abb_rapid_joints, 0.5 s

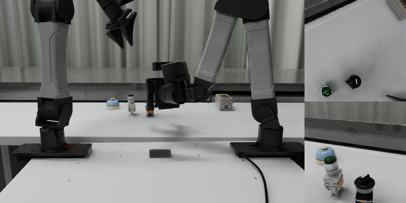R joints 71 99 25 60 48 11, 235 12 67, 92 37 -16, 37 -93 -2, 59. L joints -21 94 110 -73 19 4, 309 119 274, 36 -49 -79, -56 -79 24, 41. Camera -742 17 307, 97 1 -23, 1 -100 -1
T_ROB_R: MoveAbsJ [70.8,99.2,25.5,60.3,48.2,11.1], vmax, fine, tool0;
T_ROB_R: g_MoveTo 58.6;
T_ROB_L: MoveAbsJ [-21.2,94.4,110.0,-72.7,19.2,4.2], vmax, fine, tool0;
T_ROB_L: g_MoveTo 40.7;

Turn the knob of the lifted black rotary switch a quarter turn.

Stop;
